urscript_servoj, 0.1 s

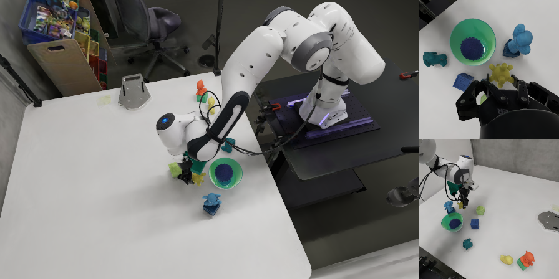R joints 8 50 2 -91 14 130 40, 628 149 121, -20 19 -96, 64 77 2, 64. Camera 679 550 1040, -15 -52 -84, -96 27 0
servoj([0.1421, 0.8673, 0.0290, -1.5870, 0.2468, 2.2607, 0.6919])
rq_move(70)

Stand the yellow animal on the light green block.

servoj([0.1539, 0.8426, 0.0291, -1.5429, 0.1449, 2.1519, 0.5467])
rq_move(185)
